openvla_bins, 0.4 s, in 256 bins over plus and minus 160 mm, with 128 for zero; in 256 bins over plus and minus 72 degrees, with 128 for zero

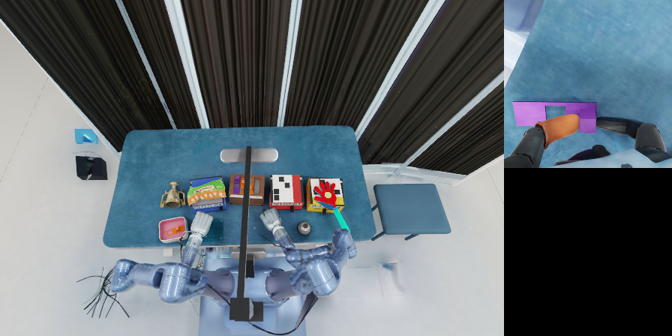R 87 287 1390, 2 46 89, -54 -74 40, 14, tips 4 103 106, -8 118 132, -13 79 74, -29 84 66, -47 88 59. L -223 284 1327, 4 39 92, 33 -87 36, 24, tips -2 102 112, 15 127 134, 23 76 91, 36 81 75, 55 88 71. Camera 1383, -2 -46 -89

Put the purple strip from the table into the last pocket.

127 101 88 127 129 127 0 128 128 128 128 128 128 128 128 128 128 128 128 128 128 128 128 128 128 128 128 128 75 128 128 128 128 128 128 128 128 128 128 128 128 128 128 128
